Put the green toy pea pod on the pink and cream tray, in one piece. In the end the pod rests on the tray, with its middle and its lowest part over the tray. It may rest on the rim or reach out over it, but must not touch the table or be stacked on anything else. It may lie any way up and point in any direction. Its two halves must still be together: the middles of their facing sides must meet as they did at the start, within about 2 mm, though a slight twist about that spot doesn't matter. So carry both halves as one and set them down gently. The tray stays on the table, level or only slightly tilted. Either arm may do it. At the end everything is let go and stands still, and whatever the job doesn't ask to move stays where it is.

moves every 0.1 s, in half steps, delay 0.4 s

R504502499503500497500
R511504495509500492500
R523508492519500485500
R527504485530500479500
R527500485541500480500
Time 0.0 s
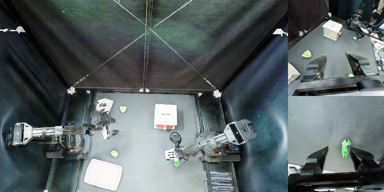C563 R554798288486599506599513509061 L470763330586545522535479409061

R524492491550500483500
R517480492558500491500
R507470493559500501500
R499464490559498510500
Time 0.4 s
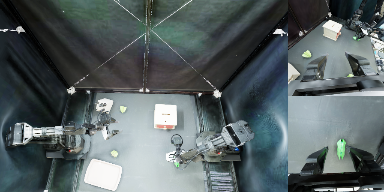C563 R560800287500597522600499507061 L470763330586545522535479409061

R493462490553498515500
R490462487542496518500
R489470488528496515500
R492482491514498509500
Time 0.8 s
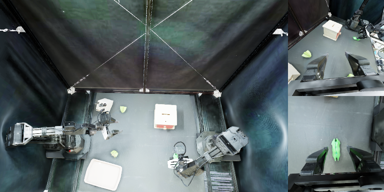C563 R564797286504584554600493504061 L470763330586545522535479409061

R492490494504500504500
R493492496
R493492496
R494492497
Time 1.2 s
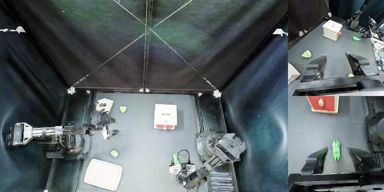C563 R563793285498572570600498505061 L470763330586545522535479409061

R496494496
R496496496
R497496497
hold
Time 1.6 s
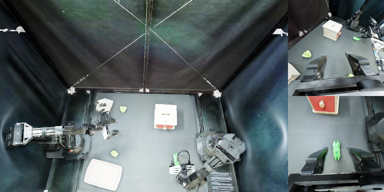C563 R563793285498571570600499504061 L470763330586545522535479409061

hold
hold
R500512497
R499524496
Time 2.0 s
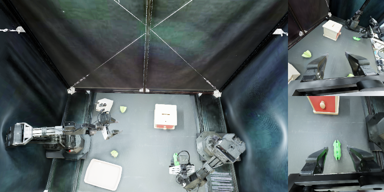C563 R562793285498571570600499504061 L470763330586545522535479409061

R500532494
R502538496500498500500
R502538496
R503540497
R504540499
R506538500503498497500
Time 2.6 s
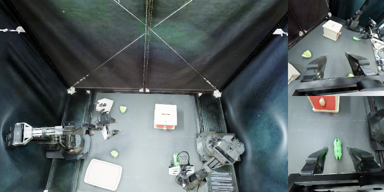C563 R562796283497572569600501504061 L470763330586545522535479409061

R507526502
R507520507
R505518514
R507518519
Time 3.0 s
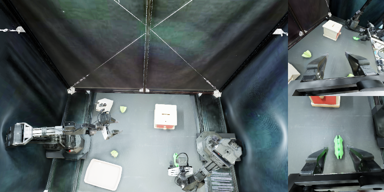C563 R561802282496572569600501505061 L470763330586545522535479409061

R508516520
R507514519
R507512519
R508510517502502496494
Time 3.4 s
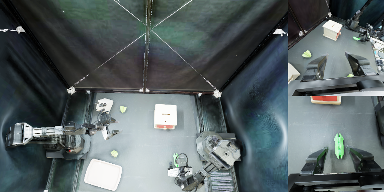C563 R561804282494572569600502506061 L470763330586545522535479409061

R510508516502502496494
R508506514503502497488
R507506513504502496488
R507506513503502497488
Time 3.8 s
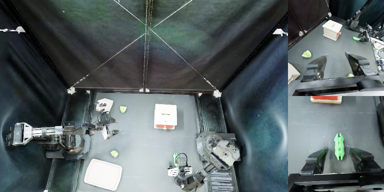C563 R561805282494572569600502507059 L470763330586545522535479409061

R507504513503502497488
R504502507501502499488
R503502503501502499488
R501502501501500499488
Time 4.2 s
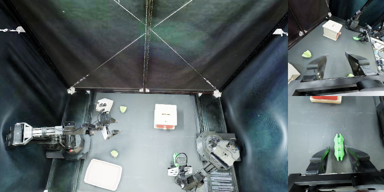C563 R562806283495572569600501506043 L470763330586545522535479409061

R500502500500500500488
R500500500500500500494
R500500500500500500494
R500498500500500500494
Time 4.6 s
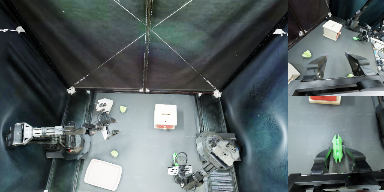C563 R562806284496571570600500506032 L470763330586545522535479409061

R500494500500500500504
R500482500
R500470500
R499460499
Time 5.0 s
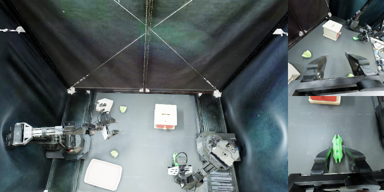C563 R562806284496571570600500506032 L470763330586545522535479409061

R496456496
R496460496
R494472494
R493482493
R493488493
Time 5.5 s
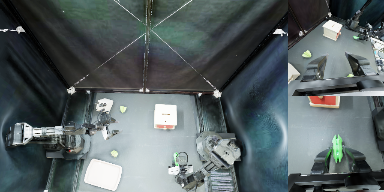C563 R563802285497570571600499506032 L470763330586545522535479409061

R493490493
R493492493
R496496496
R497496497
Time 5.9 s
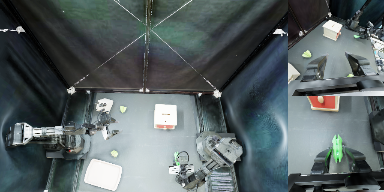C563 R563799285497570571600499505032 L470763330586545522535479409061

hold
hold
hold
hold
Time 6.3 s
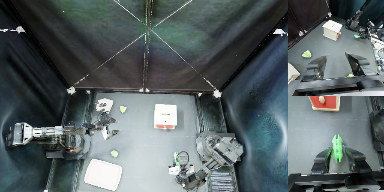C563 R562798284496571570600500506032 L470763330586545522535479409061

R492500497499498499500
R466498488496490498500
R433496479492480497500
R397492471490470498500
R369486470492462500500
R351478471494456500500
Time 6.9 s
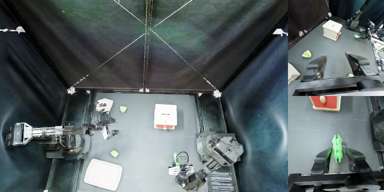C563 R560797283495572569600500508032 L470763330586545522535479409061

R341468478497452503500
R339460485503452506500
R347454494507456507500
R367454500508462509500
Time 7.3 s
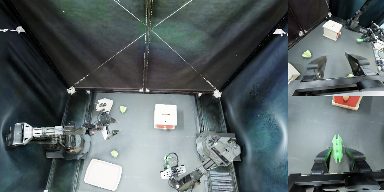C563 R540794278481576562595499531032 L470763330586545522535479409061

R392460503507470507500
R429474504506482506500
R462488501503490503500
R483496497
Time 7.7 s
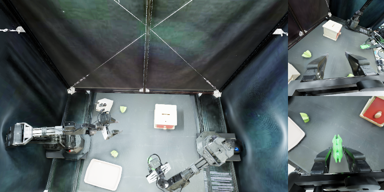C563 R514786276462574556583500556032 L470763330586545522535479409061

R490500498
R492502497
R492502497
R492502497
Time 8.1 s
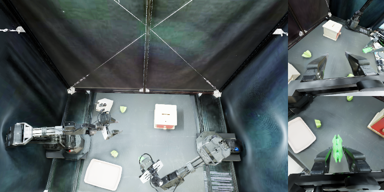C563 R507782277457572555579500562032 L470763330586545522535479409061

R494500500
hold
hold
hold
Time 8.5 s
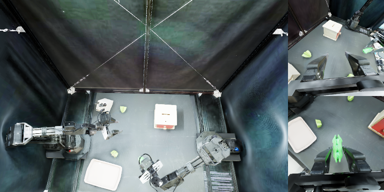C563 R506782277456572554578500562032 L470763330586545522535479409061

R494502497
R476506487499494499500
R452514476497488494500
R429520466494480494500
R409528457493476493500
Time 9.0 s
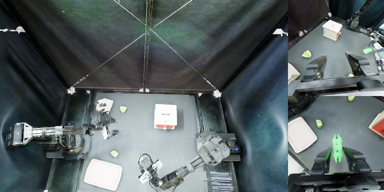C563 R505782277456571554578501563032 L470763330586545522535479409061

R394530452493470496500
R384532451492466497500
R377530452493464501500
R377528458494464503500
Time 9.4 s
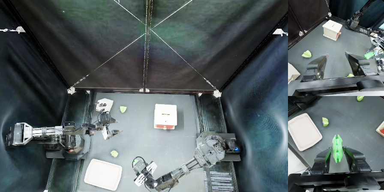C563 R494786272453574548570498572032 L470763330586545522535479409061

R381524465496464507500
R392518471496466510500
R406512477497468511500
R421504484497474511500
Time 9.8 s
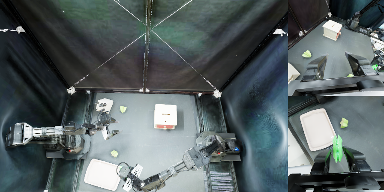C563 R473793264445576535551498586032 L470763330586545522535479409061

R440498486498480510500
R459490489497488508500
R479486490497494506500
R492484491496498504500
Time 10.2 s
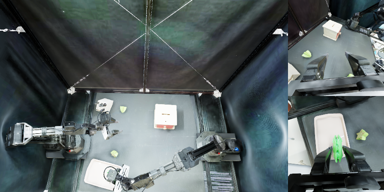C563 R456798261436573523533499595032 L470763330586545522535479409061

R496484493
R496482493
R496484493
R497484491
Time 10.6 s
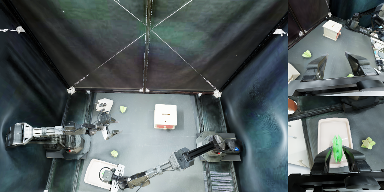C563 R452799260433571520528498596032 L470763330586545522535479409061

R497484494
R497484497
R497484497
R497484497
R499488499
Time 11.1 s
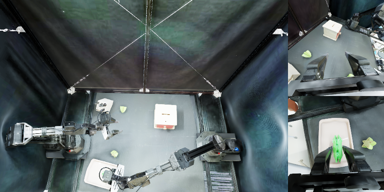C563 R452799260433571520528500596032 L470763330586545522535479409061

R499488499
R499488499
R499490499
R500496500
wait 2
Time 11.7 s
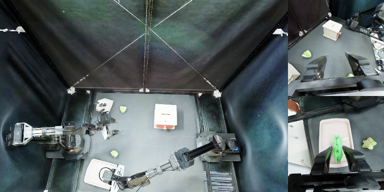C563 R451798260433571519528500596032 L470763330586545522535479409061

hold
hold
hold
R500508500
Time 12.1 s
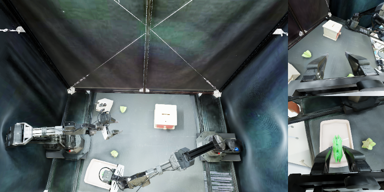C563 R451797259432571519528501596032 L470763330586545522535479409061

R500514500
R501518501
R503524503
R504530502
R506532503
R504532502
R506536503
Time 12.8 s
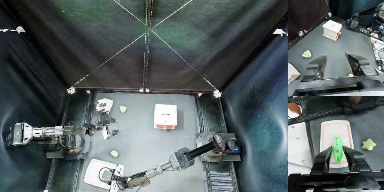C563 R451797259431570518527501596032 L470763330586545522535479409061

R506540503
R507544504
R508548503503500494500
R510552502502500493500
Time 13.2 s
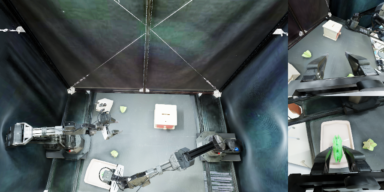C563 R450797259430570518527502596032 L470763330586545522535479409061

R508552503502500493500
R510556504502502493500
R510558504502502493500
R508556506504502493500
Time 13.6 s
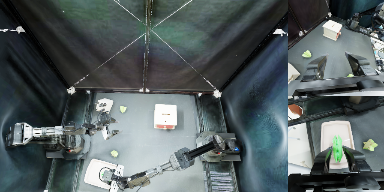C563 R450797259430569518527502596032 L470763330586545522535479409061

R510552504504500493500
R510548504503500492500
R508540503502500493500
R508540503502502493500
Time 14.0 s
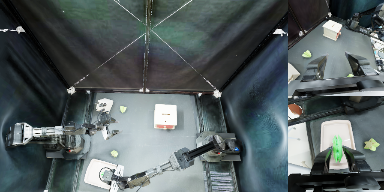C563 R450799259430569518527503596032 L470763330586545522535479409061

R508540506503500494500
R506528503
R503516503
R503514503
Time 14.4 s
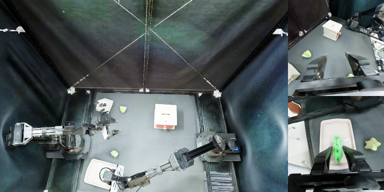C563 R451801259431570518527502596032 L470763330586545522535479409061

R503508503
R501504501
hold
hold
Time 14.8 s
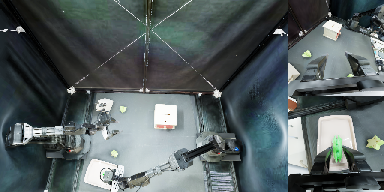C563 R451804259432571519527501596032 L470763330586545522535479409061

hold
R500500500500502500523
R501500501500502500523
R500498500500500500515
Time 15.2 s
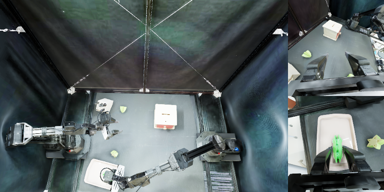C563 R451805259432571519527500596032 L470763330586545522535479409061

hold
hold
hold
hold
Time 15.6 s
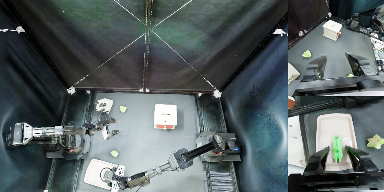C563 R451805260432571519528500596054 L470763330586545522535479409061

R503486497
R507474496
R510464496
R512450492
R512442492
R512440489
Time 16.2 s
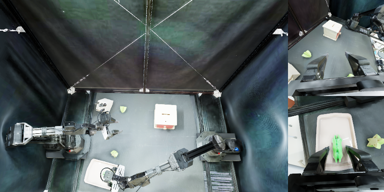C563 R452806260433572519527500596054 L470763330586545522535479409061

R513440488
R513444485
R509454483
R505466485
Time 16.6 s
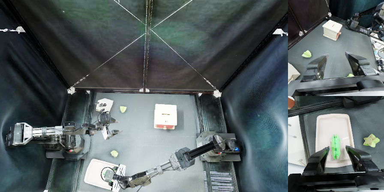C563 R454801261433572520528499596054 L470763330586545522535479409061

R502472487
R502474490
R502474490
R502480490
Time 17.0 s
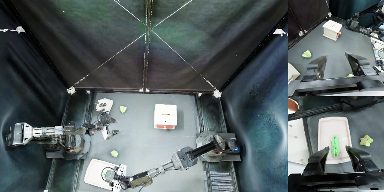C563 R455797260433572520528500596054 L470763330586545522535479409061

R502488493
R502496496
hold
hold
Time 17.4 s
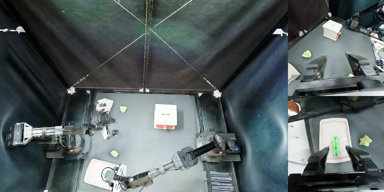C563 R455795259432571519528500596054 L470763330586545522535479409061

hold
hold
hold
hold
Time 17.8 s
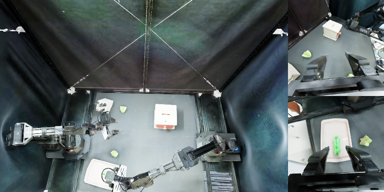C563 R455794259432571519527500596054 L470763330586545522535479409061

hold
hold
hold
hold
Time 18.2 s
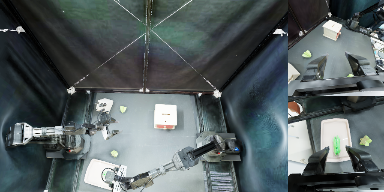C563 R455794259432571519527500596054 L470763330586545522535479409061

hold
hold
hold
hold
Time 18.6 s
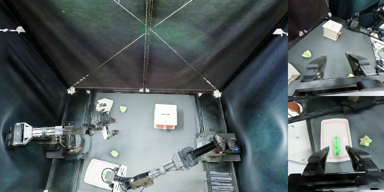C563 R455794259432571519527500596054 L470763330586545522535479409061

done
